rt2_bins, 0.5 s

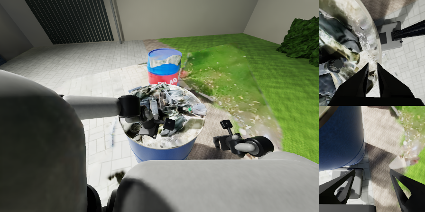R 347 -296 -17, 52 -8 -85, 8 -99 15, 89. L 326 83 89, -5 -23 -97, -98 20 0, 21. Base. Camera 66 60 556, 70 0 -72, -1 -100 0

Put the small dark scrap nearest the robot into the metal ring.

0 128 128 128 128 128 128 2 125 114 110 114 131 111 194 128 128 128
